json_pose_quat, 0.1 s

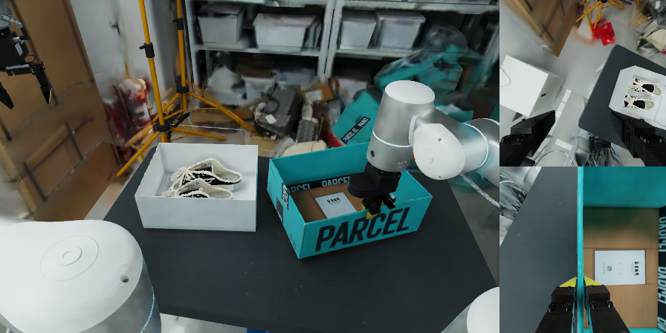R 746 -203 153, 0 0 -100, 89 46 0, 7. L 714 721 425, 1 -3 -100, 46 -89 3, 84. Camera 64 5 830, 77 15 -63, 19 -98 0
{"right": {"position": [0.746, -0.203, 0.153], "rotation": [0.002, -0.520, -0.854, -0.001], "gripper": 0.007}, "left": {"position": [0.714, 0.721, 0.425], "rotation": [0.014, 0.972, 0.235, 0.003], "gripper": 0.084}}

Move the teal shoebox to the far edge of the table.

{"right": {"position": [0.744, -0.193, 0.167], "rotation": [0.022, -0.550, -0.835, 0.001], "gripper": 0.000}}
